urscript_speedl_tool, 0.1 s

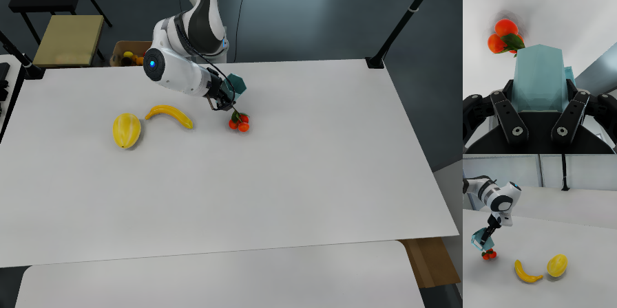R 7 698 566, 51 77 38, -38 -19 90, 74. Camera 856, 2 90 43, 100 -2 0

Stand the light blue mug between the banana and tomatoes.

speedl(in_tool([0.140, 0.002, 0.001, 0.06, -0.52, -0.29]), a=5)
rq_move(160)
